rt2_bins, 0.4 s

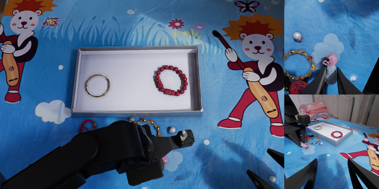R 428 -245 97, 69 70 -18, 71 -70 0, 55. L 440 -38 30, 8 -25 -97, -96 -30 -1, 20. Camera 292 -60 681, 42 7 -90, 6 -100 -5

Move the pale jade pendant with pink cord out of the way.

0 128 128 128 128 128 128 111 126 127 118 126 128 129 236
